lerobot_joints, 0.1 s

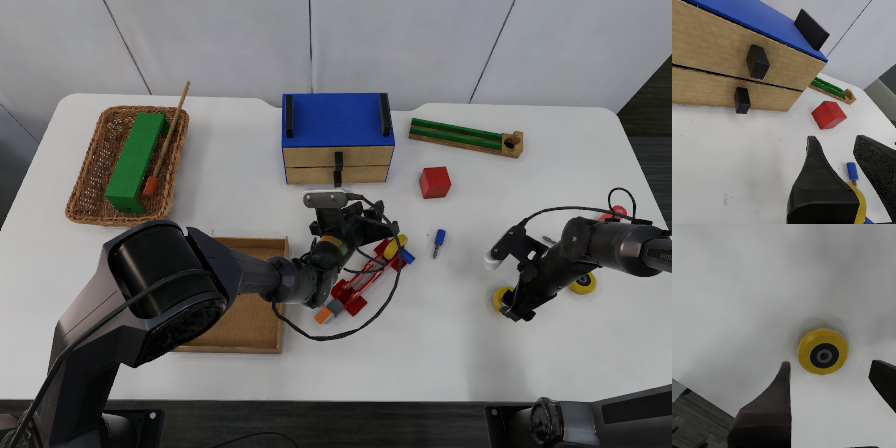R joints -11 94 -34 -2 32 -54, 219 -349 55, -1 1 -100, 70 -71 -1, 76. L joints -55 127 -59 -30 -45 -18, 369 -78 110, 79 -49 -37, -27 -82 50, 36. Camera 0 10 733, 47 -4 -88, -2 -100 3
{"right_j1.pos": -11.3, "right_j2.pos": 93.5, "right_j3.pos": -34.0, "right_j4.pos": -2.0, "right_j5.pos": 32.4, "right_j6.pos": -54.3, "right_grip.pos": 77, "left_j1.pos": -54.7, "left_j2.pos": 126.9, "left_j3.pos": -59.3, "left_j4.pos": -30.3, "left_j5.pos": -45.3, "left_j6.pos": -17.6, "left_grip.pos": 36}

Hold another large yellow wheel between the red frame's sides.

{"right_j1.pos": -11.4, "right_j2.pos": 94.7, "right_j3.pos": -33.8, "right_j4.pos": -2.3, "right_j5.pos": 31.0, "right_j6.pos": -54.3, "right_grip.pos": 77, "left_j1.pos": -54.7, "left_j2.pos": 126.9, "left_j3.pos": -59.3, "left_j4.pos": -30.3, "left_j5.pos": -45.3, "left_j6.pos": -17.5, "left_grip.pos": 36}
